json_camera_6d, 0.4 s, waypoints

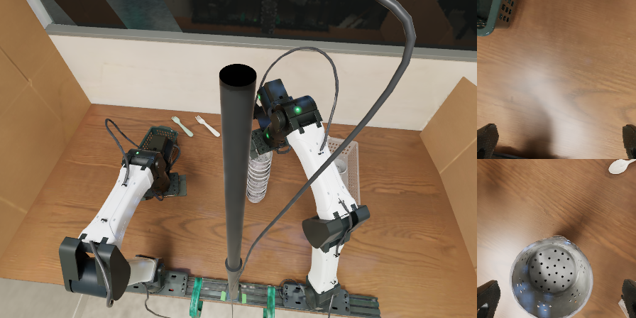R 74 -38 756, -18 23 96, 91 -33 25, 91. L -230 111 830, -5 42 90, 99 -10 10, 92. Camera 930, 2 -56 -83
{"right": {"position": [0.074, -0.038, 0.756], "rotation": [-0.376, -0.915, 0.146, 0.908, -0.332, 0.255], "gripper": 0.091}, "left": {"position": [-0.230, 0.111, 0.830], "rotation": [-0.133, -0.900, 0.415, 0.990, -0.100, 0.101], "gripper": 0.092}}

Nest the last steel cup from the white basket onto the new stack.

{"right": {"position": [0.182, -0.071, 0.778], "rotation": [0.181, -0.969, 0.169, 0.983, 0.178, -0.031], "gripper": 0.092}, "left": {"position": [-0.230, 0.111, 0.830], "rotation": [-0.133, -0.901, 0.413, 0.990, -0.100, 0.101], "gripper": 0.092}}
